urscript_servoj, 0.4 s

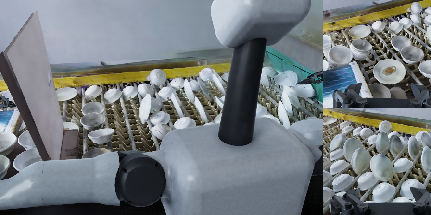R joints 10 -19 -28 84 66 -33 -63, 456 -549 288, 73 42 -54, 49 -87 -1, 89. L joints 85 8 -71 -66 -51 35 66, 535 571 294, 70 -39 -60, -49 -87 -1, 89. Camera -518 304 783, 85 -23 -47, -26 -96 0
servoj([0.1690, -0.3305, -0.4964, 1.4637, 1.1457, -0.5743, -1.0937]) # right
rq_move(0) # right
servoj([1.4820, 0.1315, -1.2378, -1.1465, -0.8951, 0.6131, 1.1598]) # left
rq_move(0) # left

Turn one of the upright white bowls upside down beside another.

servoj([0.1742, -0.0526, -0.5265, 1.4365, 1.2943, -0.5968, -0.8196]) # right
rq_move(2) # left
